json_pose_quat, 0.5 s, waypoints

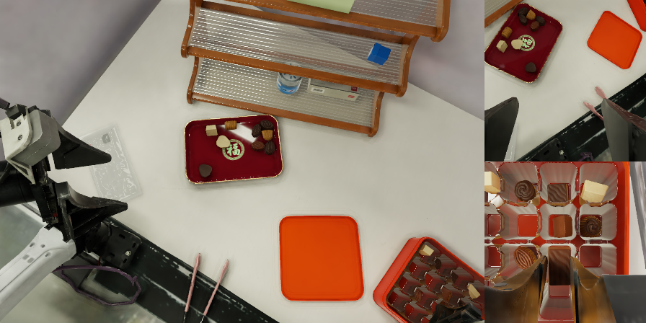R 255 -430 64, 74 -13 -66, -16 -99 0, 22. L 135 213 319, 70 -56 -44, -50 -83 24, 86. Camera 150 -2 761, 23 14 -96, 51 -86 0
{"right": {"position": [0.255, -0.430, 0.064], "rotation": [0.036, 0.908, -0.074, 0.411], "gripper": 0.022}, "left": {"position": [0.135, 0.213, 0.319], "rotation": [0.240, 0.832, -0.167, 0.472], "gripper": 0.086}}

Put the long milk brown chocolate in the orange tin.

{"right": {"position": [0.257, -0.431, 0.063], "rotation": [0.029, 0.908, -0.065, 0.412], "gripper": 0.016}, "left": {"position": [0.134, 0.212, 0.319], "rotation": [0.235, 0.834, -0.166, 0.470]}}
